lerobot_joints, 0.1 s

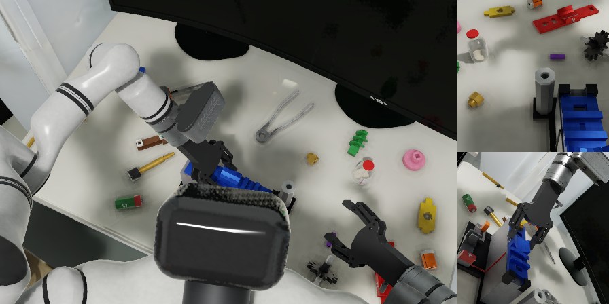R joints -49 110 -82 -115 -77 -72 42, 216 -180 191, 66 63 -41, 68 -28 68, 62. L joints -47 -102 103 62 100 87 -96, 308 34 107, -20 -57 -80, -94 34 -1, 44. Camera -44 -20 981, 42 5 -91, 13 -99 0
{"right_j1.pos": -48.9, "right_j2.pos": 109.8, "right_j3.pos": -82.3, "right_j4.pos": -114.9, "right_j5.pos": -76.9, "right_j6.pos": -72.2, "right_j7.pos": 41.7, "right_grip.pos": 100, "left_j1.pos": -46.7, "left_j2.pos": -102.4, "left_j3.pos": 103.3, "left_j4.pos": 61.9, "left_j5.pos": 99.9, "left_j6.pos": 86.5, "left_j7.pos": -96.1, "left_grip.pos": 71}

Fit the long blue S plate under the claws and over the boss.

{"right_j1.pos": -48.9, "right_j2.pos": 109.8, "right_j3.pos": -82.3, "right_j4.pos": -114.9, "right_j5.pos": -76.9, "right_j6.pos": -72.2, "right_j7.pos": 41.7, "right_grip.pos": 100, "left_j1.pos": -46.4, "left_j2.pos": -102.6, "left_j3.pos": 103.4, "left_j4.pos": 62.0, "left_j5.pos": 100.2, "left_j6.pos": 86.2, "left_j7.pos": -96.3, "left_grip.pos": 0}
